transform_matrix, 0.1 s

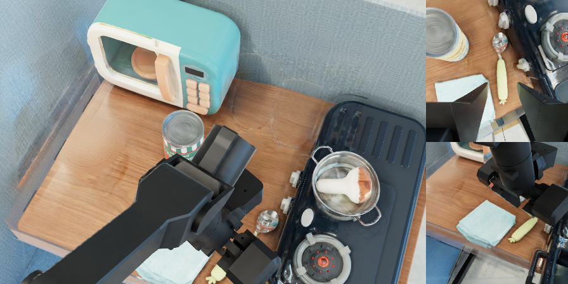R 278 -90 72, 22 -22 -95, -42 -90 11, 41. Camera 22 -169 850, 45 18 -88, 37 -93 0
matrix: 0.879 -0.420 0.223 0.278 -0.374 -0.901 -0.221 -0.090 0.294 0.111 -0.949 0.072; gripper: 0.041

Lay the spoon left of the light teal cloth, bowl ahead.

matrix: 0.892 -0.389 0.230 0.264 -0.344 -0.914 -0.213 -0.086 0.293 0.111 -0.950 0.066
